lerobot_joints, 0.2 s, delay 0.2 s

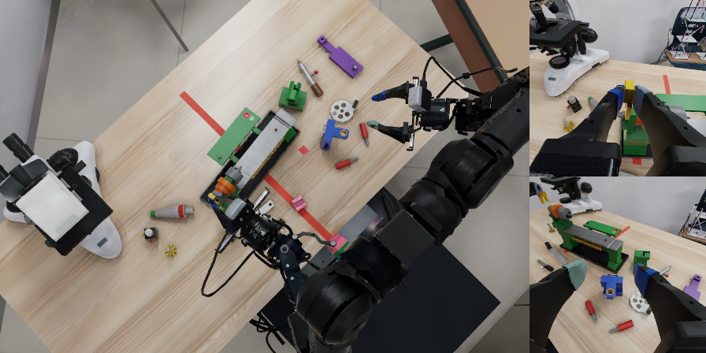R joints -11 88 -61 93 54 5 67, 213 -229 216, 76 61 -23, 62 -78 -2, 53. L joints 14 -18 22 108 -13 35 0, 312 155 216, 97 13 -19, 13 -99 -1, 9. Camera 67 239 1402, 17 -16 -97, -69 -72 0
{"right_j1.pos": -10.9, "right_j2.pos": 87.7, "right_j3.pos": -60.8, "right_j4.pos": 92.8, "right_j5.pos": 54.0, "right_j6.pos": 4.7, "right_j7.pos": 67.2, "right_grip.pos": 53, "left_j1.pos": 14.2, "left_j2.pos": -18.4, "left_j3.pos": 22.3, "left_j4.pos": 107.8, "left_j5.pos": -13.5, "left_j6.pos": 35.3, "left_j7.pos": 0.3, "left_grip.pos": 9}

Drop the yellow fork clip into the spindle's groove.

{"right_j1.pos": -10.9, "right_j2.pos": 87.7, "right_j3.pos": -60.8, "right_j4.pos": 92.8, "right_j5.pos": 54.0, "right_j6.pos": 4.7, "right_j7.pos": 67.2, "right_grip.pos": 54, "left_j1.pos": 14.1, "left_j2.pos": -13.8, "left_j3.pos": 19.8, "left_j4.pos": 104.0, "left_j5.pos": -12.2, "left_j6.pos": 32.6, "left_j7.pos": -2.3, "left_grip.pos": 0}
